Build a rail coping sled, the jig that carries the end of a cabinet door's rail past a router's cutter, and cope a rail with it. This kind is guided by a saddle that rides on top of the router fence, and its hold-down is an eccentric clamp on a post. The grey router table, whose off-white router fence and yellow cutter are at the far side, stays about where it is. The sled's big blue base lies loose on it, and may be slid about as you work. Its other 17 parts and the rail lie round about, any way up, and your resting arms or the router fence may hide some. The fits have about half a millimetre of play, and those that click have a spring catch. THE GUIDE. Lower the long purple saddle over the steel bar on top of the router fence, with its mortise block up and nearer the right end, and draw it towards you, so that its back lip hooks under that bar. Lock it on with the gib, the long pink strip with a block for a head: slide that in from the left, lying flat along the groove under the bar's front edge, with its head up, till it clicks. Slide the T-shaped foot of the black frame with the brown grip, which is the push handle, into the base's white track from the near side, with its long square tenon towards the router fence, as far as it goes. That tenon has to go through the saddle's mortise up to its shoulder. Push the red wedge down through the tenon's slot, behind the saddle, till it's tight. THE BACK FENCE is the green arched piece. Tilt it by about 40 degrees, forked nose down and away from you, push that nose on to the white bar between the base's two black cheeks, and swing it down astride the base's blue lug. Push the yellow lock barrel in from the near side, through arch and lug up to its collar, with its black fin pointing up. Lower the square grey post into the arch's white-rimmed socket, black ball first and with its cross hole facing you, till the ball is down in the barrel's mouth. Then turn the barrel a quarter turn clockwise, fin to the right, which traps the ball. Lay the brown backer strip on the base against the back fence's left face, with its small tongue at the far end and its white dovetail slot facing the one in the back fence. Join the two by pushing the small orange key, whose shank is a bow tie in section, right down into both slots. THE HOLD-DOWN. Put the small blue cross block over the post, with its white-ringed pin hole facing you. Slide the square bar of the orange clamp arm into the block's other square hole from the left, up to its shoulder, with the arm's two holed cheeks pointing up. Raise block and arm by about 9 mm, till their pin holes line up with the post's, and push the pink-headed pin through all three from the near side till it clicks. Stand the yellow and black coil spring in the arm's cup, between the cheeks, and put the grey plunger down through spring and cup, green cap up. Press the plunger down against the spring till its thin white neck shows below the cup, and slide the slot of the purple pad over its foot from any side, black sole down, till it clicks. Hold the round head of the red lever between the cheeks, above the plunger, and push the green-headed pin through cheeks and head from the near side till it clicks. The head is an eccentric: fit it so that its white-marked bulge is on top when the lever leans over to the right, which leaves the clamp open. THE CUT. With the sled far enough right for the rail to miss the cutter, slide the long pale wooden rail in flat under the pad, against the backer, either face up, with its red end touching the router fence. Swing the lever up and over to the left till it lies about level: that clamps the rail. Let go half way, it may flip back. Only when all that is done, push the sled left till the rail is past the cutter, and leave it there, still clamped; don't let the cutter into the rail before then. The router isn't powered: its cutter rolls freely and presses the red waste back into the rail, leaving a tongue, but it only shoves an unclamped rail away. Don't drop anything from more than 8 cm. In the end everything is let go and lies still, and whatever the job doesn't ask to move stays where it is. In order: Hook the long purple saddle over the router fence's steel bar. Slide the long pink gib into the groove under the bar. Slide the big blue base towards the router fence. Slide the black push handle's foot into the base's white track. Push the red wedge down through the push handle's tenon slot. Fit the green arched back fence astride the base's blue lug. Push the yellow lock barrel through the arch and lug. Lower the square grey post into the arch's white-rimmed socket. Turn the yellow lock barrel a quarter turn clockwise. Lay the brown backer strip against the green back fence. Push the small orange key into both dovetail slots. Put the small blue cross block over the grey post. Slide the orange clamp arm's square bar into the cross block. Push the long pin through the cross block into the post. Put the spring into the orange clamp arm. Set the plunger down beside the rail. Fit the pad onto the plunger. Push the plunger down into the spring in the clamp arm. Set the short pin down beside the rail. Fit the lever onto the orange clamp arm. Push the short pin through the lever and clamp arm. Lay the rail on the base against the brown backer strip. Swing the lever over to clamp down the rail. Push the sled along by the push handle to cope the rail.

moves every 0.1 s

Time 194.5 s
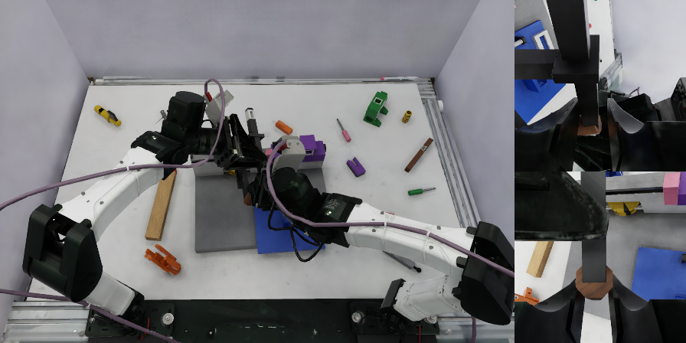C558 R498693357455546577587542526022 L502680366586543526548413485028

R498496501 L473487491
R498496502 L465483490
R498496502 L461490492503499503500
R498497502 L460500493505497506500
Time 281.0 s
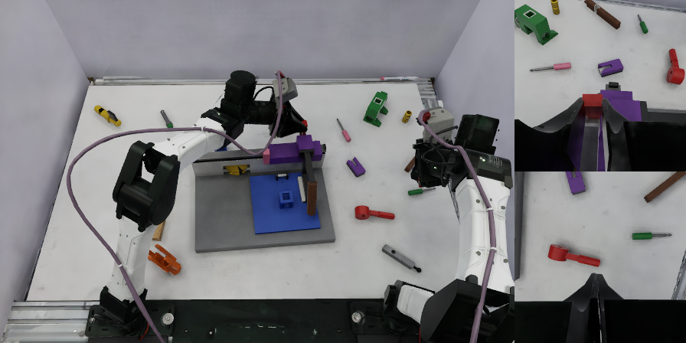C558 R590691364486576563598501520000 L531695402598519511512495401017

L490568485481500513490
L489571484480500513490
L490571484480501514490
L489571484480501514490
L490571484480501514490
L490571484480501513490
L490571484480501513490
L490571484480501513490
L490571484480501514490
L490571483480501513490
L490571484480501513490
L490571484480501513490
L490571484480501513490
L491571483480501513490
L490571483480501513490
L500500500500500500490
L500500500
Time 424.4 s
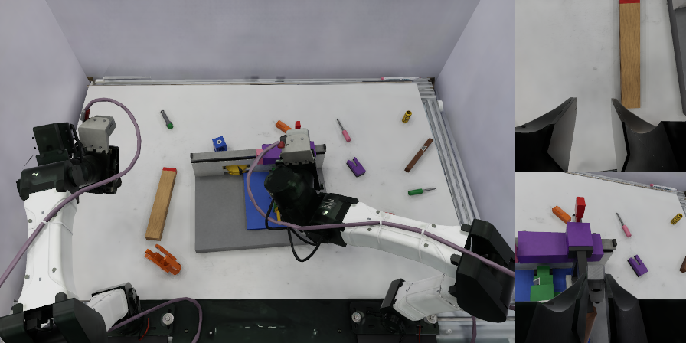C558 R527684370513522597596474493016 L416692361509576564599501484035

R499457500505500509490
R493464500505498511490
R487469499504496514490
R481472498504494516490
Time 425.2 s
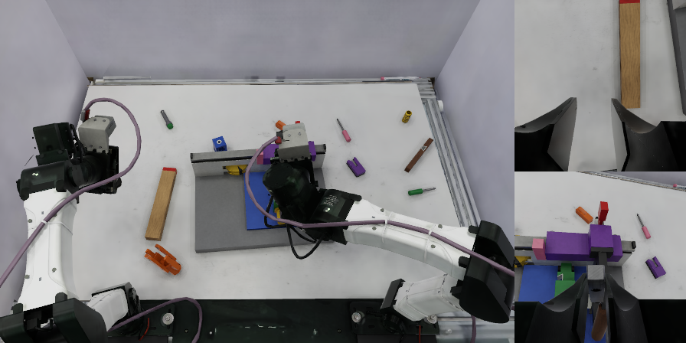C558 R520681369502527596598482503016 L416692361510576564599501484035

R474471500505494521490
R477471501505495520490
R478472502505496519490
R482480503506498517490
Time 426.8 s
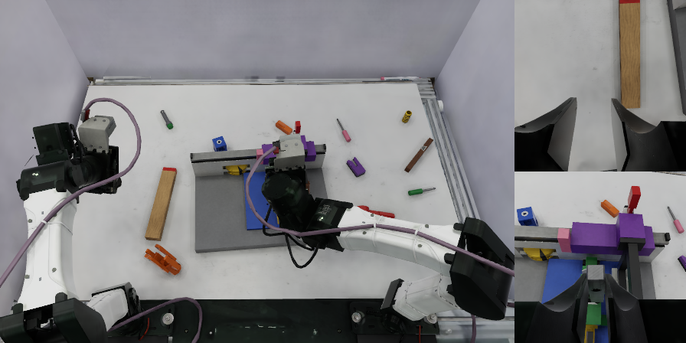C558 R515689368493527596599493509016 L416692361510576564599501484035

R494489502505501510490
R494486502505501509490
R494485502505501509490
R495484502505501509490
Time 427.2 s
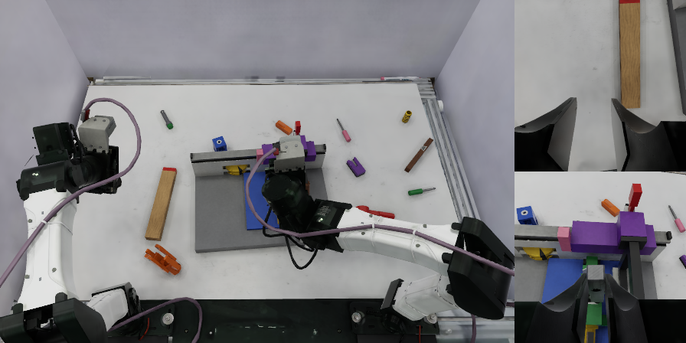C558 R514690368493527596599493509016 L416692361510576564599501484035

R495484502505501509490
R495485502505501509490
R495485502505501509490
R495485502505501509490
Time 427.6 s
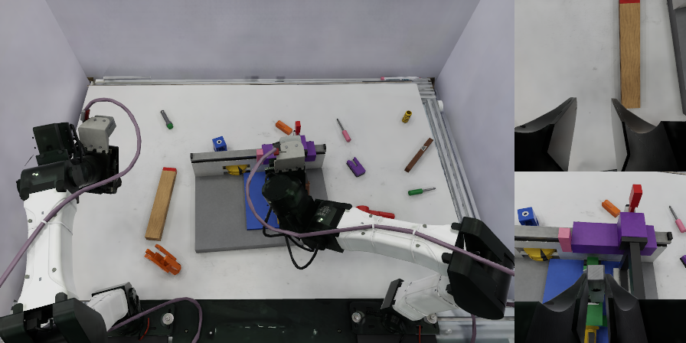C558 R514690368493527596599494509016 L416692361510576564599501484035

R495485502504501508490
R495485502504501508490
R495485502504501508490
R495485502504501508490
R495484501504501508490
R496484502504501508490
R496484502504501508490
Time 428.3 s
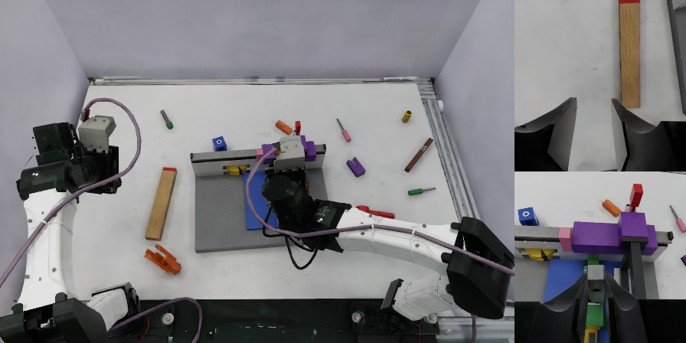C558 R514690368493527596599494509016 L416692361510576564599501484035

R496484502504501508490
R496484502504501508490
R496484502504501508490
R496485502504501508490
R496485502504501507490
R497486501504501507490
R497487501504501506490
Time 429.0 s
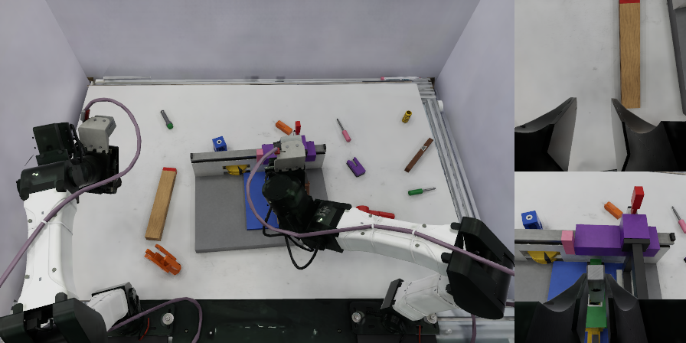C558 R514689369492526596600497509016 L416692361510576564599501484035

R498487501503501505490
R498488501503501505490
R499489501503501504490
R500489501503501504490
R501489501503502504490
R501489501503502503490
R501489501503502503490
R501489501503502503490
R501489501503502503490
R501489501503502503490
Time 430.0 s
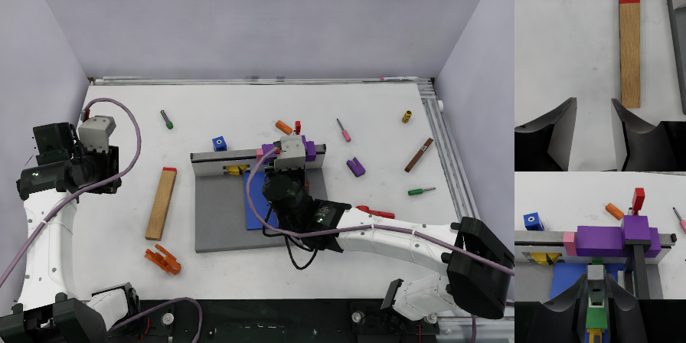C558 R513689369492525597600497509016 L416692361510576564599501484035

R501489501503502503490
R501490501503502503490
R501491501502501503490
R501493501
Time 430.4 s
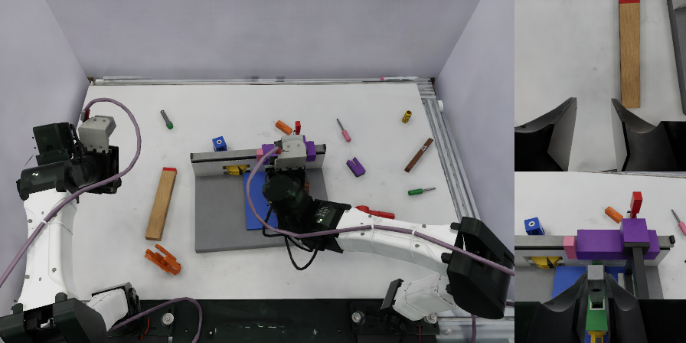C558 R513688369493523597600499508016 L416692361510576564599501484035

R501494501
R501494501
R501494500
R501494500
R501494500
R501494500
R501495500
R501494500
R501495501
R501496501
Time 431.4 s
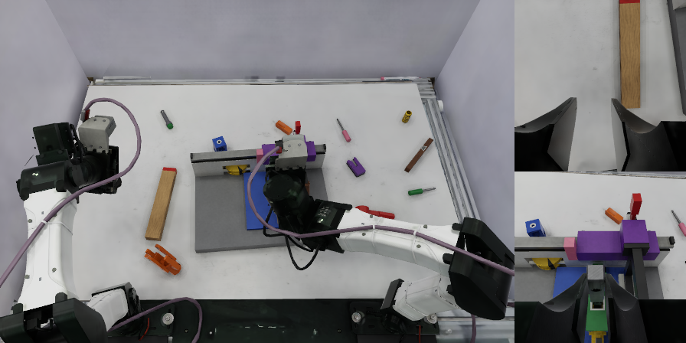C558 R513687369493523597600499508016 L416692361510576564599501484035

R501497501
R500497501
R500497501
R500497501
R501497501
R501497501
R500497500
R500497500
R500499500
R501501501
R501503501
R501505501500501501490
R501508500
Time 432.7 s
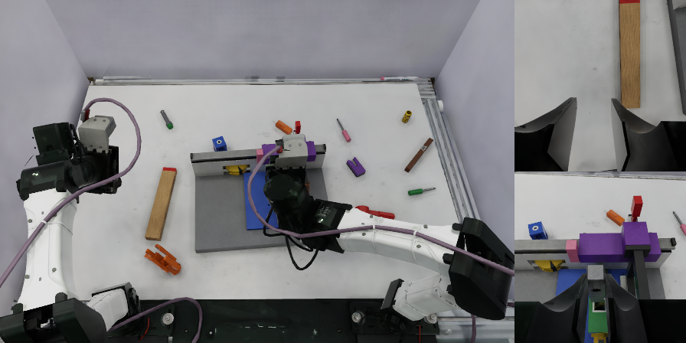C558 R513686369492522597600501507016 L416692361510576564599501484035

R502510500
R502512500
R503514500
R503514500
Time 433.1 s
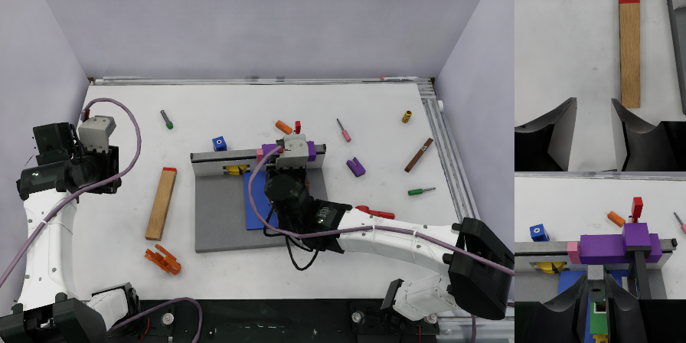C558 R513686369492521597600502507016 L416692361510576564599501484035

R503514500
R503513500
R502513500498501498490
R502513500498501497490
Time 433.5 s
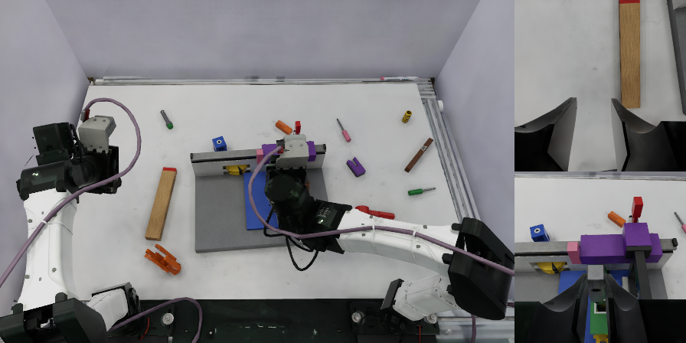C558 R513686369492521598600503507016 L416692361510576564599501484035

R502513499498501497490
R503513500498501497490
R502513500498500497490
R502513500498500497490
R502513500498500497490
R502513500498500497490
R502513499498500497490
R502513499498500497490
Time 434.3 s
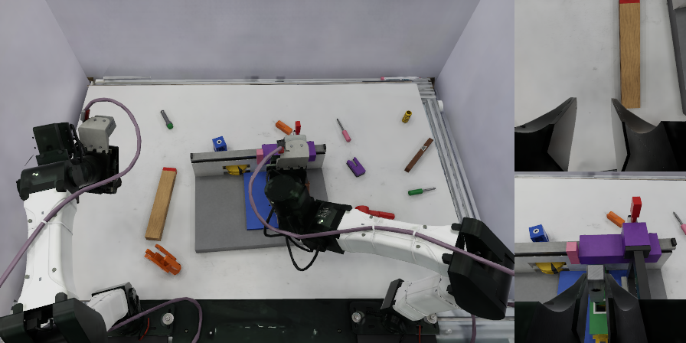C558 R513687369493521598600502507016 L416692361510576564599501484035

R501512499498500497490
R501511500
R501511500
R501511500
R501511500
R501511500
R501511500
R501510500
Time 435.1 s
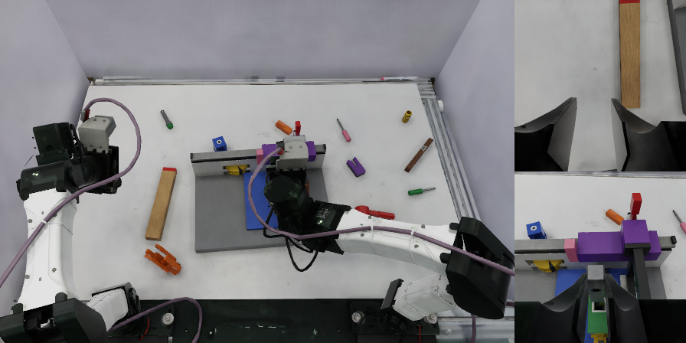C558 R513688369493522597600501507016 L416692361510576564599501484035

R501507500
R500503500
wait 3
R500501500
R500502500
R500504500
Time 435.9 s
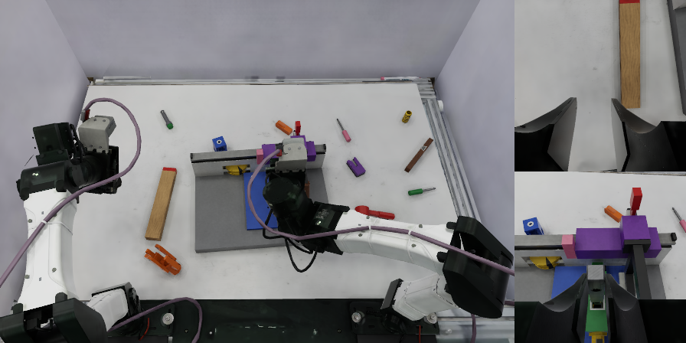C558 R514690369494522597600500507016 L416692361510576564599501484035

R499504500
R499504500
R499503500
hold
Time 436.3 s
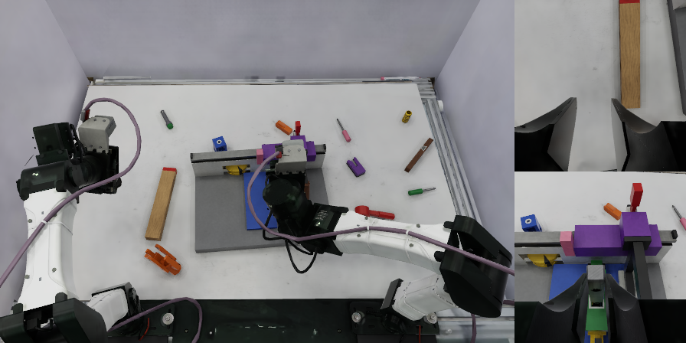C558 R514692369494523597600499507016 L416692361510576564599501484035

R499501500
hold
hold
hold
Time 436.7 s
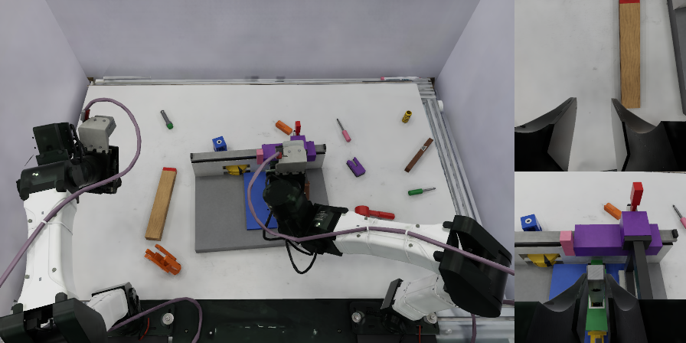C558 R514692369494523597600500506016 L416692361510576564599501484035

hold
R499502500
R500504500
R500505500
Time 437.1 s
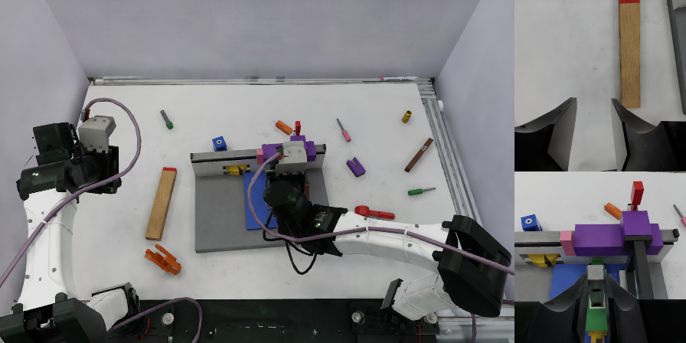C558 R514693369494523597600500506016 L416692361510576564599501484035

R500505500
R499504500
R499505500
R499506500
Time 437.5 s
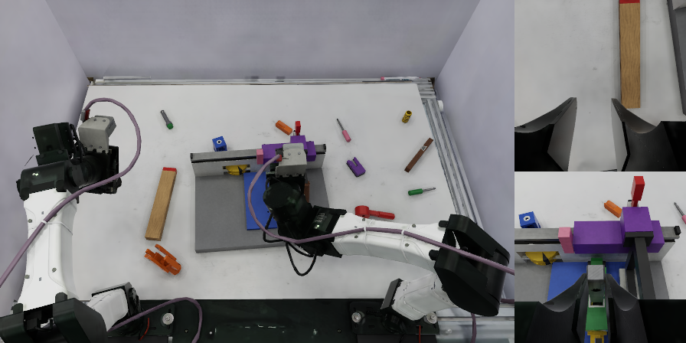C558 R514694369494523597600500506016 L416692361510576564599501484035

R499508500
R499507501
R499507501
R499506501
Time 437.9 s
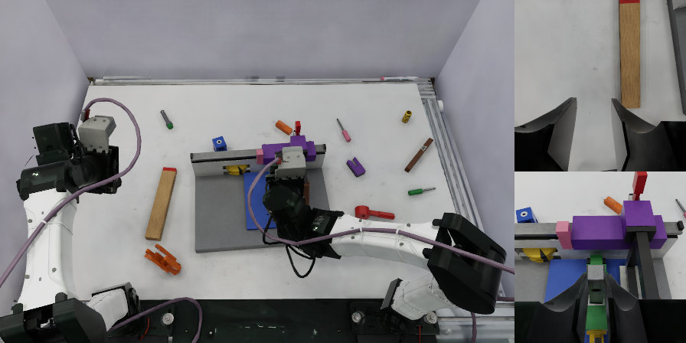C558 R514697369494523597600499506016 L416692361510576564599501484035

R499506500
R499507500
R499507500
R499507500
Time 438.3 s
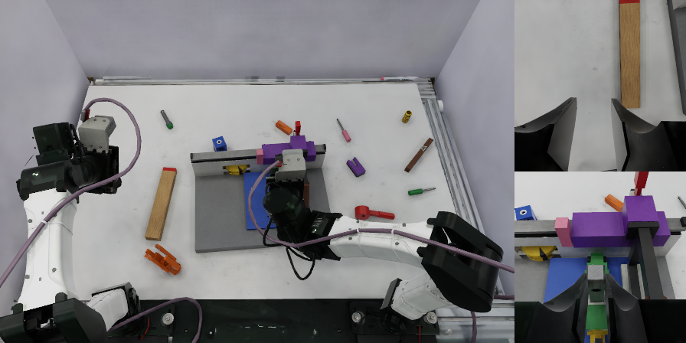C558 R514699369494522597600500506016 L416692361510576564599501484035

R499508500
R500508500
R500507501
R500507501
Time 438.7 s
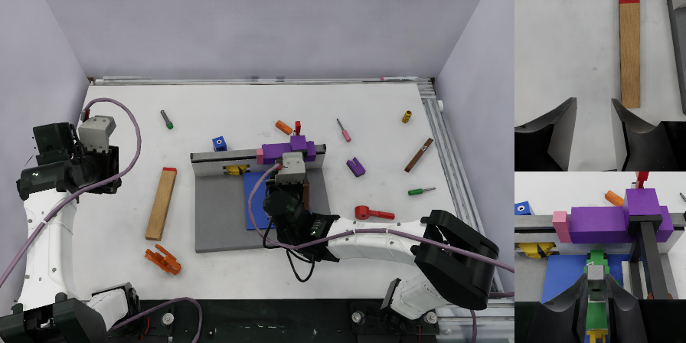C558 R514702369494523597600500506016 L416692361510576564599501484035

R499508500
R499508500
R499507500
R500507501
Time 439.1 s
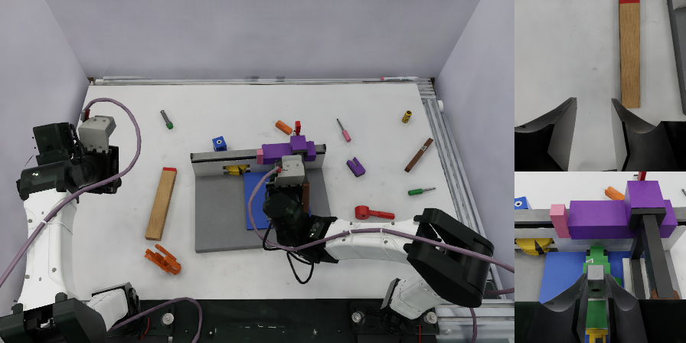C558 R514705369494523597600500506016 L416692361510576564599501484035

R500507500
R499507500
R499508500
R499510500
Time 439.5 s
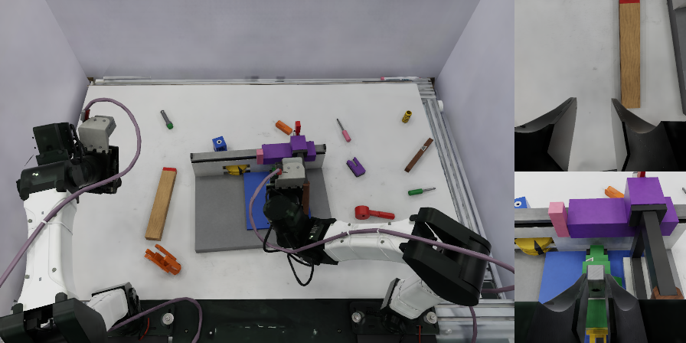C558 R514706369494521598600501506016 L416692361510576564599501484035

R500500500500500500490
R500500500500500500490
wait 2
R500500499
R500500497
R500501494
R500503492499499499490
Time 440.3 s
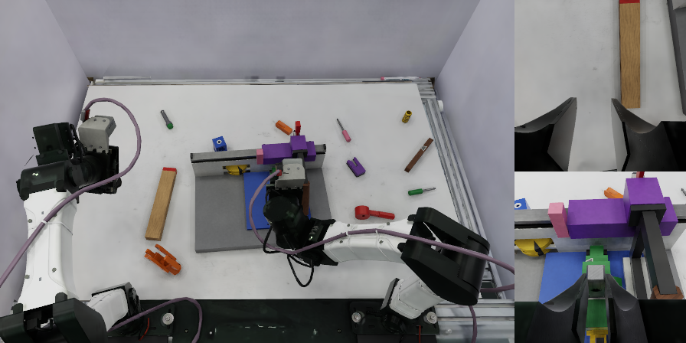C558 R514706369495521598600502505016 L416692361510576564599501484035

R501503492
R501504490498499498490
R501506488498498497490
R501506488497498497490
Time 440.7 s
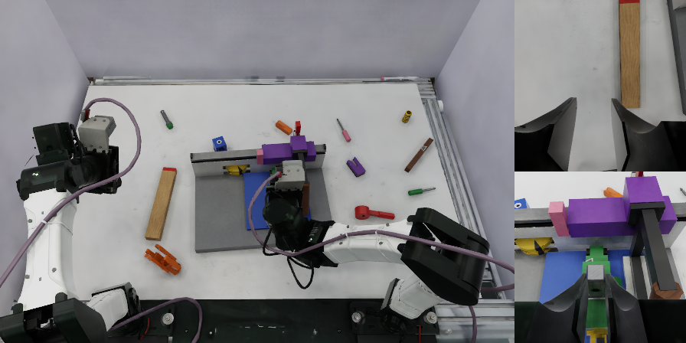C558 R514706368495520598600502505016 L416692361510576564599501484035

R501507486497497497490
R501509485496497496490
R501509485496497496490
R500500500500500500490
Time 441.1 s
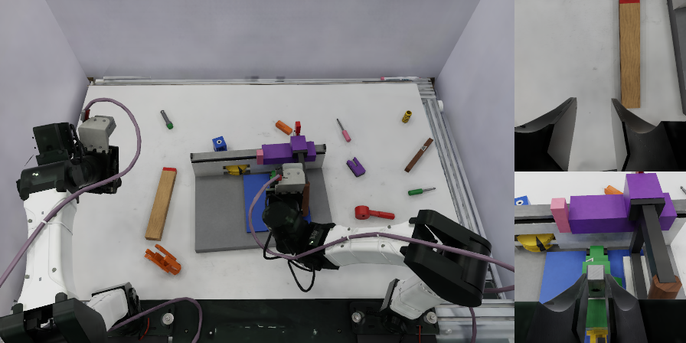C558 R514706366495520598600502505016 L416692361510576564599501484035

R500500500
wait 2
R499502497499499499490
R499503495499498498490
R499504495
R499505493498498497490
R499507490498497496490
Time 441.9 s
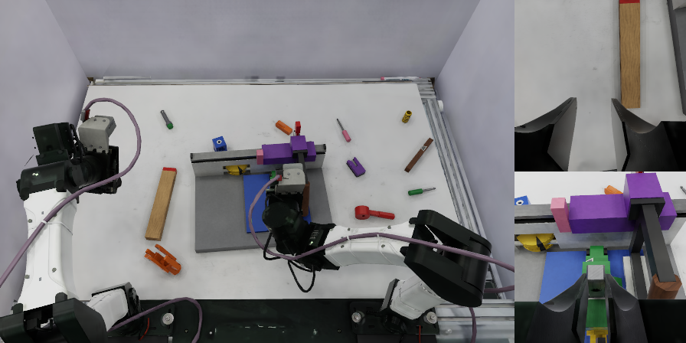C558 R514706366495520598600502505016 L416692361510576564599501484035

R499507490498497496490
R498509488497496496490
R498511486496496495490
R498511487496495495490
